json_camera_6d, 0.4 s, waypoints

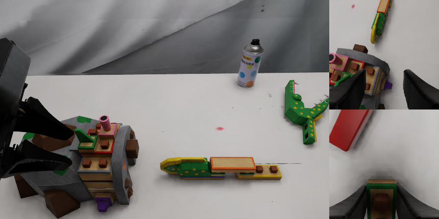R 518 106 518, 4 73 68, 98 -15 10, 31. L -145 51 304, 63 39 67, 23 73 -64, 43. Camera 471, -5 -73 -68
{"right": {"position": [0.518, 0.106, 0.518], "rotation": [-0.181, -0.665, 0.724, 0.983, -0.153, 0.105], "gripper": 0.031}, "left": {"position": [-0.145, 0.051, 0.304], "rotation": [0.740, -0.560, -0.372, 0.229, 0.730, -0.644], "gripper": 0.043}}

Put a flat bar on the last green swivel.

{"right": {"position": [0.468, 0.089, 0.483], "rotation": [-0.397, -0.616, 0.680, 0.916, -0.305, 0.259], "gripper": 0.020}, "left": {"position": [-0.145, 0.051, 0.305], "rotation": [0.740, -0.560, -0.371, 0.229, 0.730, -0.644], "gripper": 0.044}}
